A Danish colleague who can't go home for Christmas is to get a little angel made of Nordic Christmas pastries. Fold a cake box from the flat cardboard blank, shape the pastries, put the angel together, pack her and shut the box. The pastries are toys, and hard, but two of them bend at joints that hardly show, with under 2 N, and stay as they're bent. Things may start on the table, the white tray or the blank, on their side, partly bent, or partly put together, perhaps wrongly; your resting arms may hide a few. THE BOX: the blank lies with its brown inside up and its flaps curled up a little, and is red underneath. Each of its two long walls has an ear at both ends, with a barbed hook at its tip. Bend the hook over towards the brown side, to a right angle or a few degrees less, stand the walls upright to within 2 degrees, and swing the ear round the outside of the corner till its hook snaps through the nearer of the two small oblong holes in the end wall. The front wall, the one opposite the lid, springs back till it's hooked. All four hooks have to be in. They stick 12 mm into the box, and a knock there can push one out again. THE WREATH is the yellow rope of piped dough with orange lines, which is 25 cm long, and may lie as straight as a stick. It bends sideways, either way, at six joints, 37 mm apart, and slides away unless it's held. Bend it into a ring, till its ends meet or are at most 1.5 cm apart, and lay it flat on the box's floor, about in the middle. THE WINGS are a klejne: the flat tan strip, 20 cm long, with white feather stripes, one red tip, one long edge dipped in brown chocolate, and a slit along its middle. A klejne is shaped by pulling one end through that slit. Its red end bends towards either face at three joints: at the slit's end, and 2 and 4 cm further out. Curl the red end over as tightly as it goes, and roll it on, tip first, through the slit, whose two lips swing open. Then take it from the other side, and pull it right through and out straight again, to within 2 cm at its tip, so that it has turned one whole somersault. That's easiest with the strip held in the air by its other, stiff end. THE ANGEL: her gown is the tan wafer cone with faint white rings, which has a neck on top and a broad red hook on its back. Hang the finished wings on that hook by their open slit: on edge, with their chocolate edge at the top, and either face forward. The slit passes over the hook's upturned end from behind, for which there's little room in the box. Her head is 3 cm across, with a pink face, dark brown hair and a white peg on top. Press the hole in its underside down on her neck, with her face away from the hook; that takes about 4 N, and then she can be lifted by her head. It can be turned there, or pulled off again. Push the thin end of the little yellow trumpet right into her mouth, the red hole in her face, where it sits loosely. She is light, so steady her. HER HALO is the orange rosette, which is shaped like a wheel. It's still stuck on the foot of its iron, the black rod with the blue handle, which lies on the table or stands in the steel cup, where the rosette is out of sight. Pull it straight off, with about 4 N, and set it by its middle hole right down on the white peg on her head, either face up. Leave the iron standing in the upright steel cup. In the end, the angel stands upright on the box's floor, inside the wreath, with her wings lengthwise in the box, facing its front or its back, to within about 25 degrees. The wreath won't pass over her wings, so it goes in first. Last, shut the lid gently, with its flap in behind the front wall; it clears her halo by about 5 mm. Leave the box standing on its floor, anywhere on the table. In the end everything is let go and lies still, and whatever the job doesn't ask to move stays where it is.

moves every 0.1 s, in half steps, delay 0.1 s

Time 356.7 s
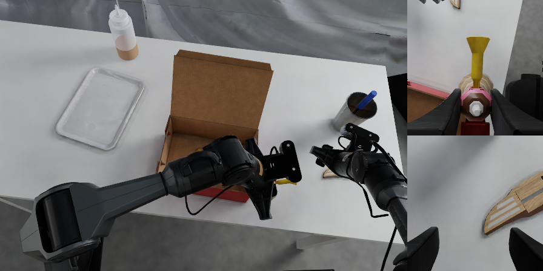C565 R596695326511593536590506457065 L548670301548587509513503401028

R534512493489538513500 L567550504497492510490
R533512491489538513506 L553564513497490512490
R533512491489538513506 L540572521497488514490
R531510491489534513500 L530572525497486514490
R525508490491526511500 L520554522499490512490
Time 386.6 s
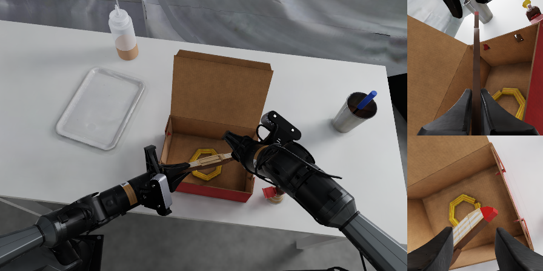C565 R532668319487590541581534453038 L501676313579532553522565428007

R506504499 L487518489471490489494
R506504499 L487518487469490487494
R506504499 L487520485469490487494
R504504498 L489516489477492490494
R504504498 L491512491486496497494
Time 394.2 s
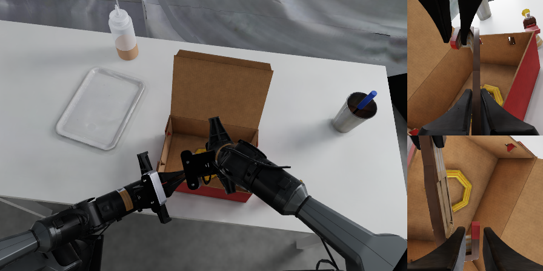C565 R514674321487589544474454585015 L498680310578535551535544417007

R504514496496502496500
R504514498496502496500
R502514498
R505498490
R507482483
R510468477
R510456473
R506468479
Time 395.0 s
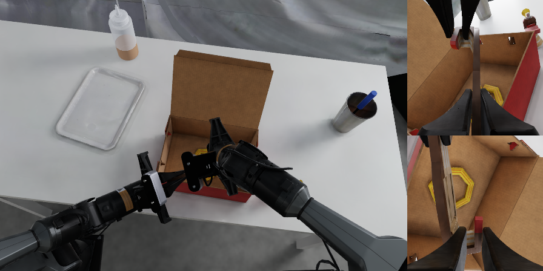C565 R516670319489589544473455585014 L498680310578535551534544417007

R503484488
R499494492
R499496494
R499496494
R497496494
R498496496
R498496496
R500496496
R500498496
R497498494
R497498494
R497498494
R502498498495516508500
R504498500491530515500
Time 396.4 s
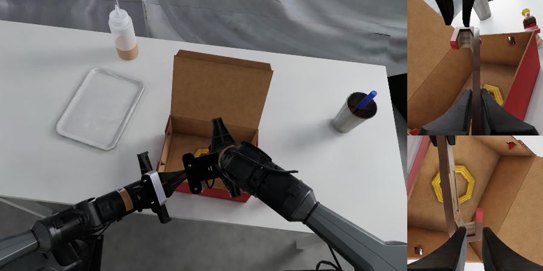C565 R516668318490589544473455585014 L498680310578535551534544417007

R506498501490542521500
R508498501490548525500
R510498503490550525500
R512500503490550525500
R512502503490548525495
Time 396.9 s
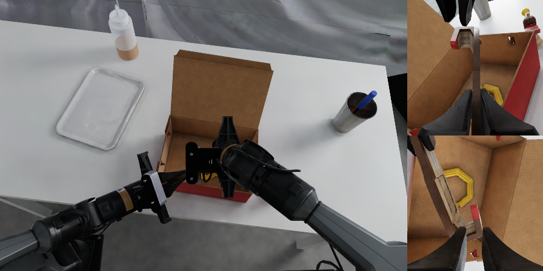C565 R517668318489590543503457590014 L498680310578536551534544417007

R512504505490548525495
R508502505490548525500
R508500505492548525500
R508500505492550525500
R508500505492550527500
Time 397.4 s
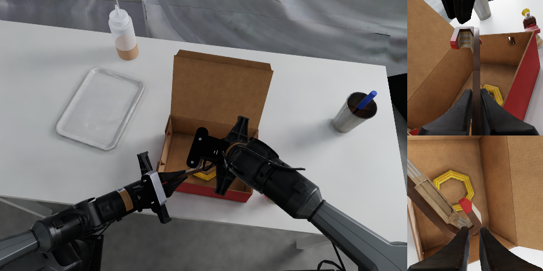C565 R519668319490590542535463586009 L498680310578536551534544417007

R509500507492548527500
R509500507492548527500
R509502507490548525500
R508502505490548525500
R508502505490548525500
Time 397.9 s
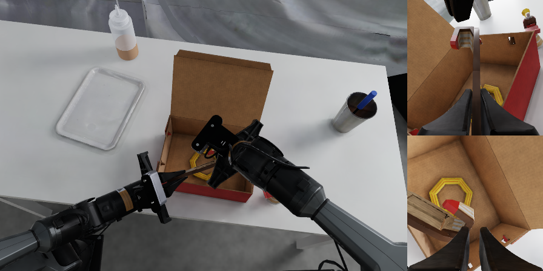C565 R521668321489590542562473574009 L498680310578536551534544417007

R508502505492548525500
R510502505492548527500
R510502505492548527500
R509500507492548525495
R509502507492546525495
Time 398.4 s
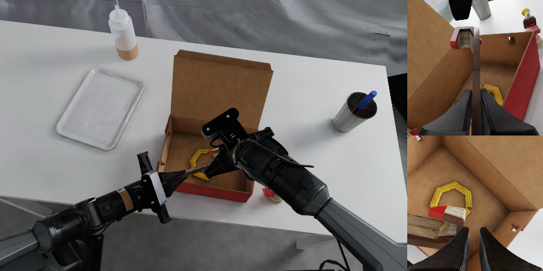C565 R523669322489590542586487550005 L498680310578536551534544417007

R503516514494534519495
R498532518495522512500
R494544523497512508500
R492558525496508504500
R483544518496506502504
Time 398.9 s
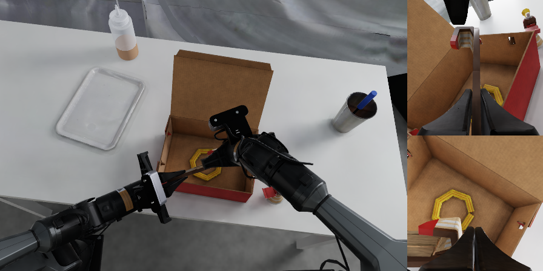C565 R523673325488590543592495538000 L498680310578536551534544417007

R474528506496506500500
R470514499
R465506495
R463506489
R456508484
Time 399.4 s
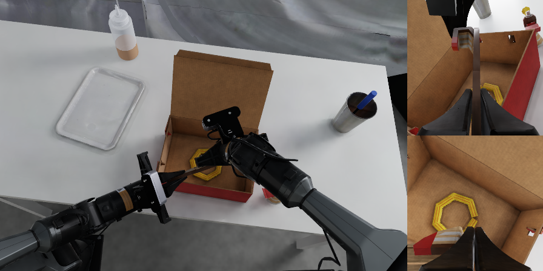C565 R520676326489590543593494537000 L498680310578536551534544417007

R458512480 L502494500
R462520475494502503500 L504494502
R467526473492502501500 L504492502
R471532470492504499500 L504492502
R475536468492504497500 L504492502
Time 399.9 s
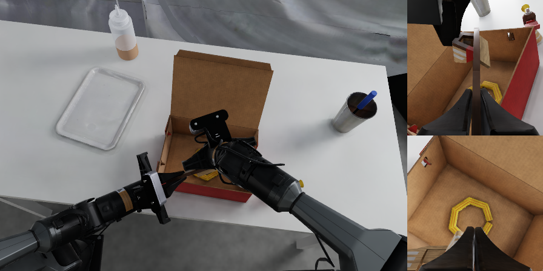C565 R512675323486589544593496537000 L497681309577537551534544417007

R479536468492504497500 L504490502
R495538468492504497500 L504490502
R509540467492504497500 L504490502
R514536475492506495500 L504488502
R519530482491506493500 L506484503501500494494
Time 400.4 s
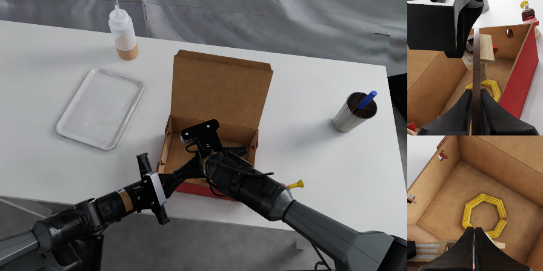C565 R508677320484588545592498538000 L497682309577539551533544417007

R519526486491506493500 L506484503501500494494
R519524490493506493500 L506484503503500494494
R518512496493506493500 L506484503503500494494
R518500502491506493500 L506482503503500494494
R519488508491506493500 L506482501503500494494
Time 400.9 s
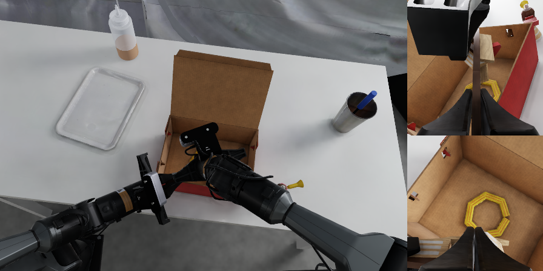C565 R507677319483588545592498539000 L497682309577538551533544417007

R519480514493506493500 L506486501
R515490511493506495500 L504490502
R510500505494504497500 L504490502
R506508501494504497500 L504492500
R504508502496504496500 L504494498
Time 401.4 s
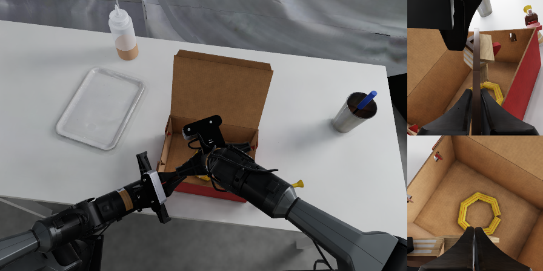C565 R510674320487589543593496537000 L498681310577537552535543417007

R502508502496504498500 L504494498
R502508502496504498500 L504494500
R502508502496504498500 L504494500
R502508502496504498500 L504494500
R502510502496504498500 L504494498
R502508502496504498500 L504494498
R502508500 L504494500
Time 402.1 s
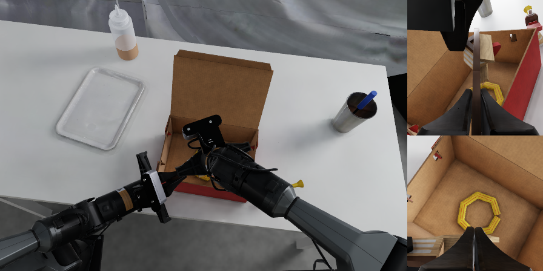C565 R510674320487589543593496537000 L497680310577537552536543417007

R502506500 L504494498
R502506500 L504494498
R502506500 L504494498
R502506502 L504494498
R502506500 L504494498
R504504500 L504494498
R502504500 L504494498
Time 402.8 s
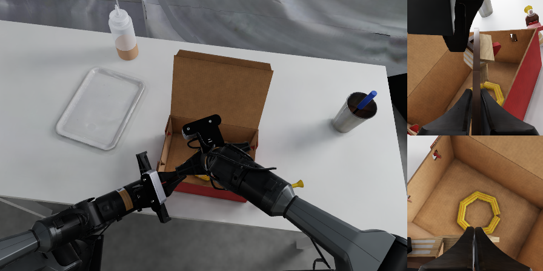C565 R510675321488590542593495537000 L497680310577537552536543417007

R502504500 L504494498
R502504500 L504494498
R502504500 L502496500
R502504500
R502504500
hold
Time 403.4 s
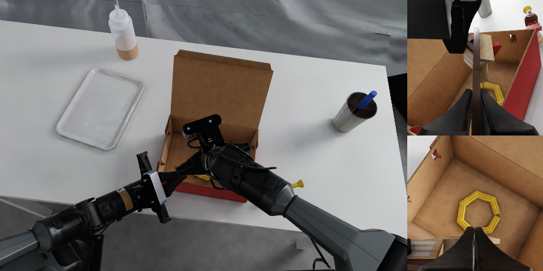C565 R510675321488590542593495537000 L498680310577536552535544417007

hold
hold
hold
hold
hold
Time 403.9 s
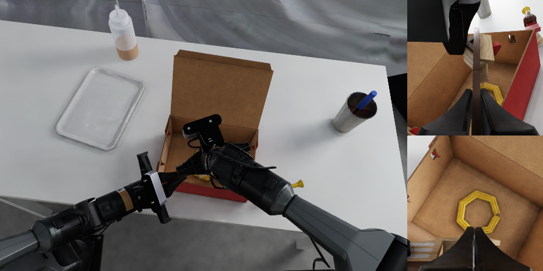C565 R510675321488590542593495536000 L498680310578536552534544417007

R503508512
R504514526
R501518516
R494520503
R489516487
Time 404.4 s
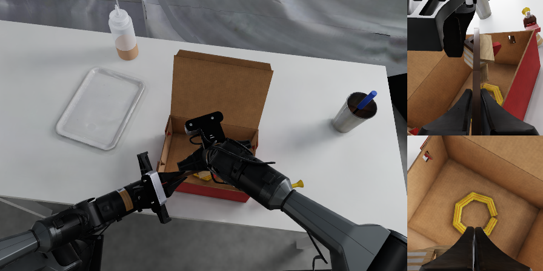C565 R511677323489590541594496535000 L498680310578536552534544417007

R488518477
R492516481
R496516478
R498512480
R498510478
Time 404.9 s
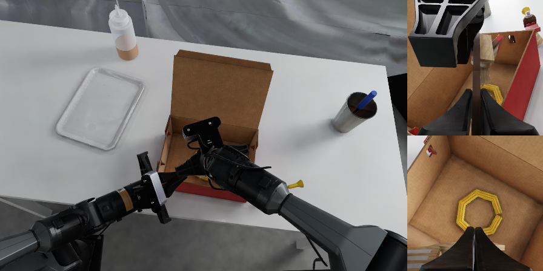C565 R510679321489590542594496535000 L498680310578536551534544417007

R502510476
R504512472
R505516469 L500496502
R505516469 L500496502
R504514472 L500496504
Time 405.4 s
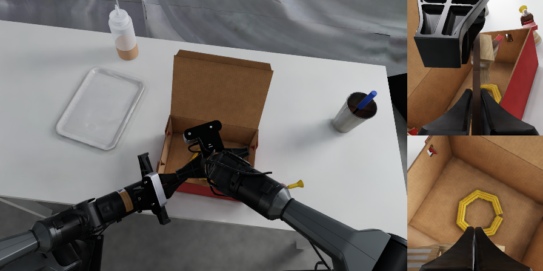C565 R510680320487589544594496535000 L498681309578537551532546417007

R502512476 L500496504
R502512476 L499494506498496496494
R502512478 L499494506498496496494
R502512478 L499494506496496496494
R502512478 L499494506496496496494
R502512478 L499494506496496496494
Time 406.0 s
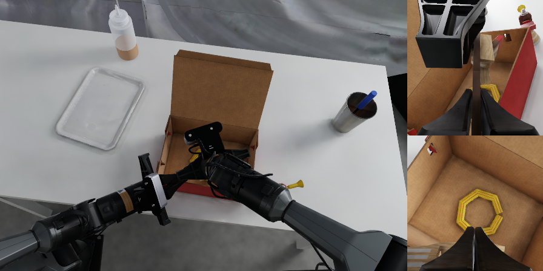C565 R510680320487589544594496535000 L498681308578537550532546417007

R502510478 L499494508498496496494
R500510480 L499494508498494496494
R499508484 L497492510497494494494
R499508486 L497492510497494494494
R499506486 L497492512495492494494
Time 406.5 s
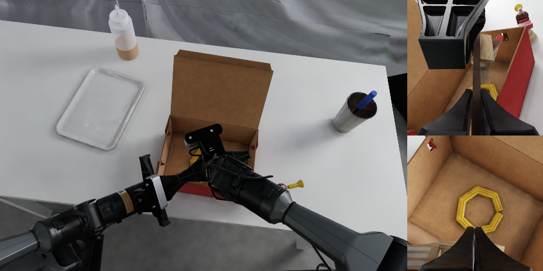C565 R511680319487589544593496535000 L499681308578538549530547417007

R499506486 L497492512495492494494
R499506486 L497492512495494494494
R499506486 L497492512495494494494
R499506486 L497492512495492492494
R499506488 L495490512495492494494
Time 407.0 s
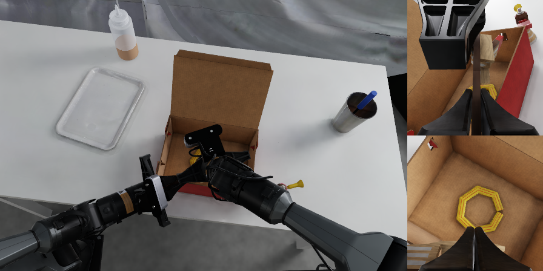C565 R510681318487589544593496536000 L499681308579538549529547417007

R501506490 L497490512497492494494
R501504492 L497490514495492492495
R499504492 L497490514495492492495
R499504492 L495490514495492492495
R499504492 L495490514495492492495
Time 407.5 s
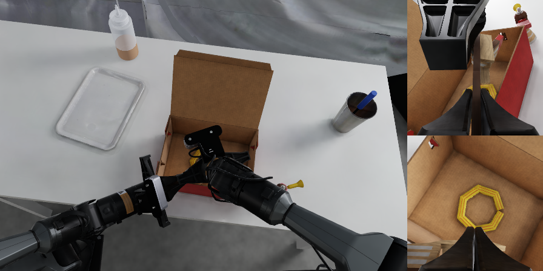C565 R510681318487589544593496536000 L499681307579538549529547417007

R499504492 L495490514495492492495
R501504492 L495490514495492492495
R501504494 L495490514495492492495
R500504496 L495488516497492492495
R500502496 L495488516497492492495
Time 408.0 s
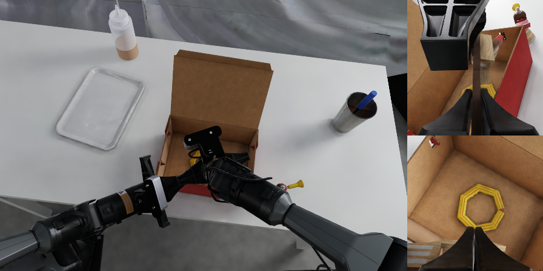C565 R510681318488589543593495536000 L499682307579538548529547416007

R502502496 L495488516497490492495
R502502496 L495488516495490492495
R500502496 L497488516495492492495
R502502496 L497488514495492492495
R502502496 L495488516495490492495
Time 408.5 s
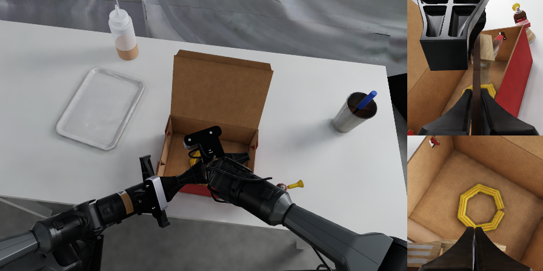C565 R510681318488589543593495536000 L499682307579538548529547416007

R502502496 L495488516497490492495
R502502496 L495488516497492492495
R502502496 L497488516495492492495
R502502496 L495488516495490492495
R502504496 L495488516495490492495
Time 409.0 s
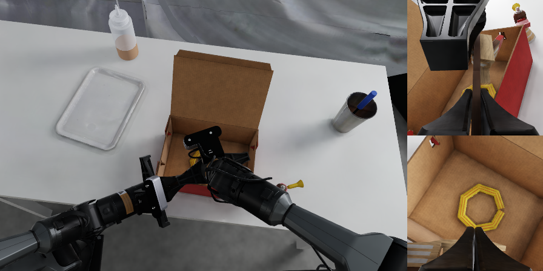C565 R510681318488589543593496536000 L499682307579538549529547417007

R502502496 L495488516495492492495
R501490508 L497488514495492492495
R500476520 L495488516495490492495
R500460520 L495488516495490492495
R502452522 L495492514495492494495
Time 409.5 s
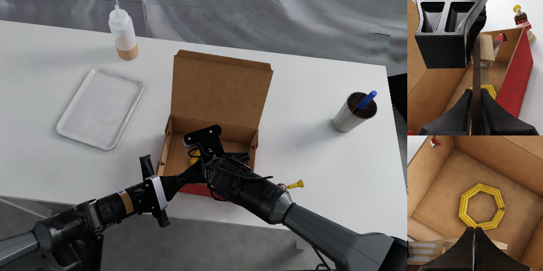C565 R510679318488590542593496536000 L499681308579537549530546417007

R507442511 L495496510498494496495
R512432503 L495500508498494498495
R514420497506500501500 L494502505
R514412495506500503500 L494506503
R508430505508500505500 L496508500
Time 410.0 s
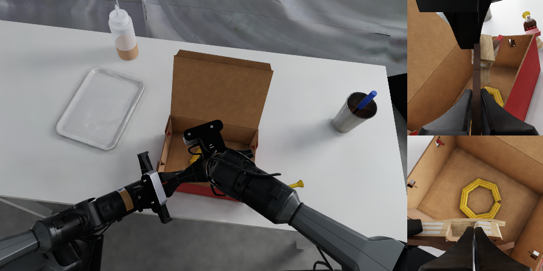C565 R511671314490592538593495536000 L499679310578534552535544417007

R504448518510500505500 L498508498
R498462526513498507500 L498510496501502506495
R497466530513498507500 L498512496501502508495
R497466530513500507500 L495514494501502508495
R497466530513500509500 L495514494499502508495
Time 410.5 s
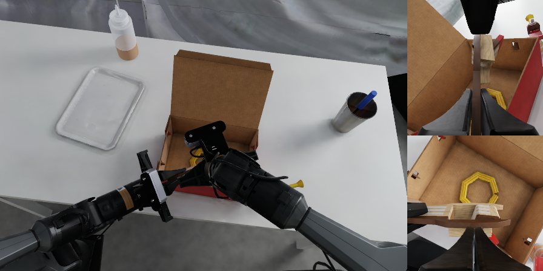C565 R512668311491593536593495536000 L499678310578533553537543418007

R497466530513500509500 L495516494499504508495
R497466532513500509500 L495516494499502508495
R497466532515500507500 L495518492499504508495
R497466532515500507500 L497518492501504508495
R497466532515500507500 L497518492501504508495
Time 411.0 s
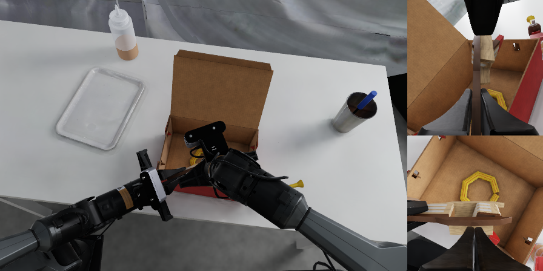C565 R512668311491593536593495536000 L498677311578533553538542418007

R499466534515500507500 L497518490501504510495
R499466534515500509500 L497518492501502510495
R500500500500500500500 L497520492501502510495
L495520492499502510495
R501496506 L497520490499504510495
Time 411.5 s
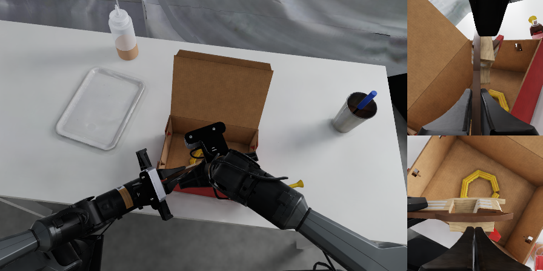C565 R512669309492593534593495537000 L498677311578532554538543418007

R500484522506502503500 L497520490499504508495
R499480530510502505500 L497520490499504510495
R499480530510502505500 L497520490499504510495
R499480530510502505500 L497520490499504510495
R499480532510502505500 L497520490499504510495
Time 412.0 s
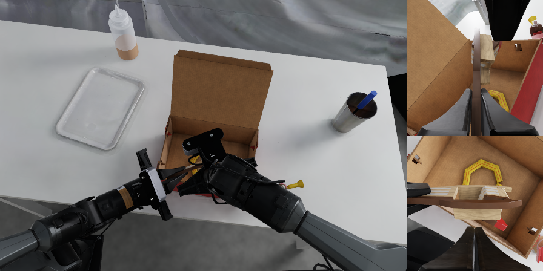C565 R512670307493594532592494538000 L498677311578532553538543418007

R499480532510502505500 L497520490499504510495
R499480532510502505500 L497520490499504510495
R499480530510502505500 L497520490499504510495
R499480530510502505500 L497516492499504508495
R497480530510502505500 L497514492499502506495
R497480530510502505500 L497514494499502506495
R497480530510502505500 L497514494501502506495
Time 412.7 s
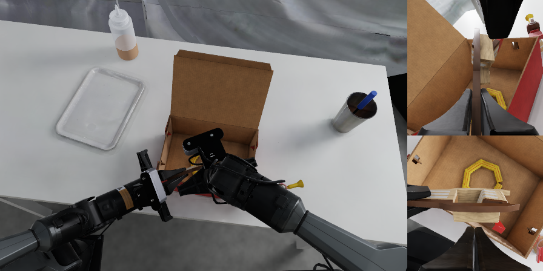C565 R512670307493594532592494538000 L498678311578534552537543417007

R498480528510502505500 L495514494501502506495
R498482528510502505500 L495514494501502506495
R498484524508500505500 L495514494499502506495
R496486520507500505500 L497514494499502506495
R496486520507500505500 L497514494499502506495
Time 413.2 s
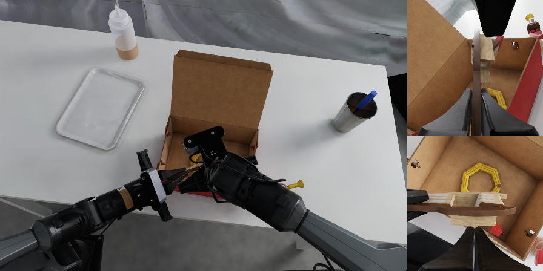C565 R513669308493594533593494537000 L499678311578534552537543417007

R496486518507500505500 L495514494501502506495
R494486519507500505500 L495514494501502506495
R494486519507500505500 L497514494501502506495
R493486517507500505500 L497514494501502506495
R495488516507500505500 L495514494501502506495
R495488516507500505500 L496514496
R495488516507500505500 L496514496
